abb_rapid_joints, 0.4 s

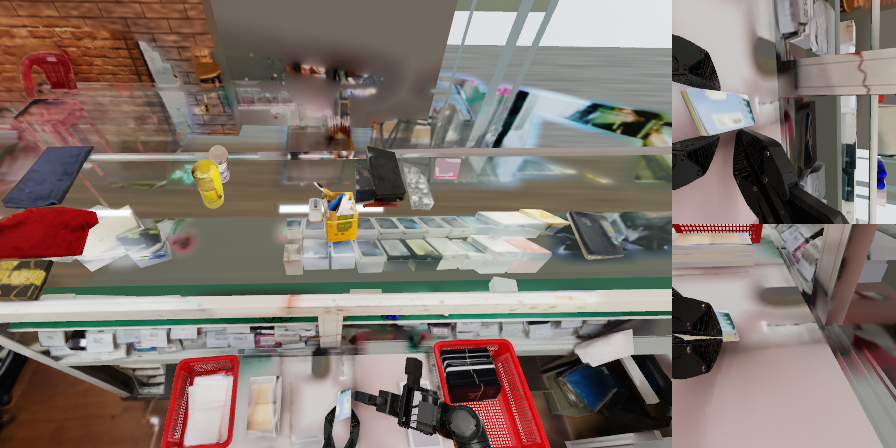R joints -1 -22 11 -95 -87 62 -17, 358 -46 18, 26 70 -67, -6 -68 -73, 0. L joints 12 14 -55 -84 10 -14 48, 318 -13 8, 94 -10 -33, -11 -99 0, 44. Camera 145 4 1130, 62 2 -78, 3 -100 0
T_ROB_R: MoveAbsJ [-1.4,-22.5,10.8,-95.0,-86.8,62.3,-17.5], vmax, fine, tool0;
T_ROB_R: g_MoveTo 0.0;
T_ROB_L: MoveAbsJ [11.9,13.8,-55.4,-84.1,10.2,-14.1,48.2], vmax, fine, tool0;
T_ROB_L: g_MoveTo 44.2;

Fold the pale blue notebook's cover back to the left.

T_ROB_R: MoveAbsJ [-1.2,-21.6,10.0,-97.2,-90.1,63.4,-21.0], vmax, fine, tool0;
T_ROB_L: MoveAbsJ [12.0,13.9,-55.6,-84.0,10.4,-13.7,47.9], vmax, fine, tool0;
T_ROB_L: g_MoveTo 40.3;
